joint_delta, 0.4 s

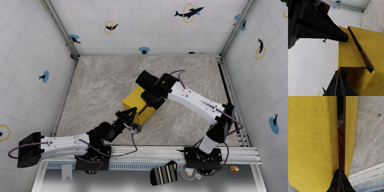R joints 57 96 98 -75 2 97, 211 -9 226, 20 23 -95, -63 -71 -30, 0. L joints -71 45 8 38 -30 78, 173 63 222, 76 -65 3, -12 -18 -98, 3. Camera -165 -14 946, 50 4 -87, 2 -100 -3

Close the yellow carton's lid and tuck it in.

R500501494498498499500 L501508492497503549497
